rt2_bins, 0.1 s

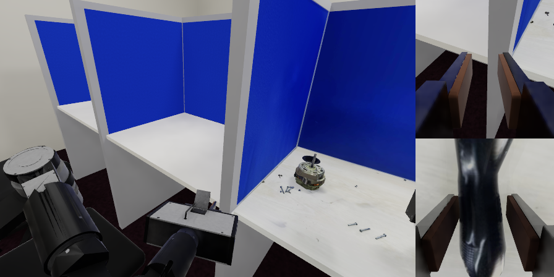R 427 -573 23, -15 9 -99, -51 -86 0, 32. L 477 -22 139, 88 -24 -41, -27 -96 -1, 17. Base. Camera 123 -2 472, 91 -4 -42, -3 -100 3

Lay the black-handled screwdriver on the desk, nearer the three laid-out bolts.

0 128 128 128 128 128 128 255 128 128 128 128 128 128 196 128 128 128
